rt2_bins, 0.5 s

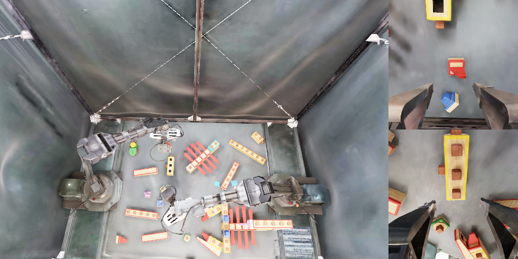R -114 57 69, -1 -1 -100, 60 -80 0, 58. L 268 147 76, 3 -1 -100, -3 100 -1, 56. Camera -220 17 1235, 43 -1 -90, 2 -100 2

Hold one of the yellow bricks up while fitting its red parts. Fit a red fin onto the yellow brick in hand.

0 128 127 125 128 128 128 41 128 127 128 128 128 128 42
